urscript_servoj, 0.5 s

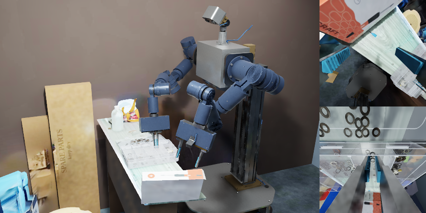R joints 156 -123 16 32 62 -70 -26, 414 77 38, 4 31 -95, -100 4 -3, 9. L joints -117 -120 84 -127 39 128 -13, 390 426 132, 30 -1 -95, 62 -75 20, 92. Camera 952 1616 860, -32 -88 -34, -94 34 0
servoj([2.7296, -2.1491, 0.2779, 0.5578, 1.0828, -1.2297, -0.4534]) # right
rq_move(230) # right
servoj([-2.0487, -2.0894, 1.4661, -2.2185, 0.6805, 2.2355, -0.2344]) # left
rq_move(1) # left

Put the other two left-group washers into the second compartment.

servoj([2.7319, -2.1986, 0.2571, 0.4362, 1.1270, -1.1826, -0.5145]) # right
rq_move(188) # right
servoj([-2.0423, -2.0954, 1.4716, -2.2222, 0.6848, 2.2334, -0.2352]) # left
